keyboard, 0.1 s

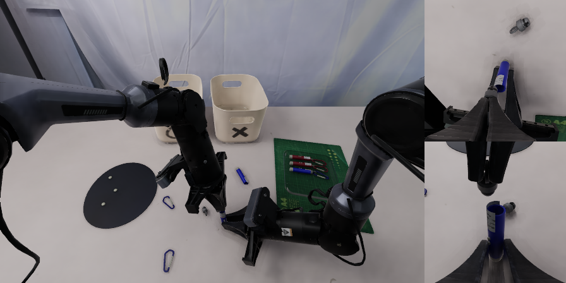R 41 470 230, -82 49 31, 35 0 94, 12. L 15 396 235, 31 91 -27, 36 15 92, 2. Camera 493, 0 68 74, 100 0 0

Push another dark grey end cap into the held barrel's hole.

R> x12 L> x2
